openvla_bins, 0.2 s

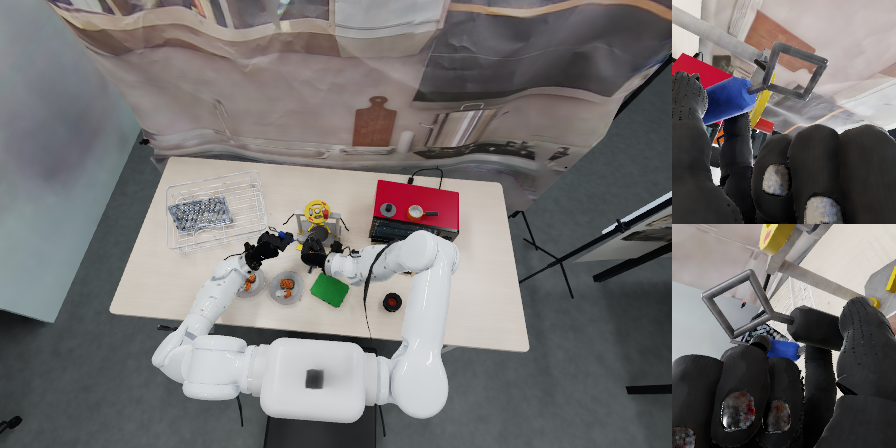R -89 66 1237, 1 -44 90, 100 8 2, 15, tips 1 -140 190, 6 -166 183, -4 -127 90, 6 -125 86, 10 -127 69. L -185 46 1234, 42 -42 80, 62 -51 -59, 18, tips -20 143 189, -16 164 178, -11 134 94, -1 132 79, 10 126 67. Camera 1305, 1 -46 -89

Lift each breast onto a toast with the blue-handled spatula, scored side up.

128 128 128 128 128 128 1 128 128 128 128 128 128 128 128 128 128 128 128 128 128 128 131 130 130 128 128 128 0 128 128 128 128 128 128 128 128 128 128 128 128 128 128 128
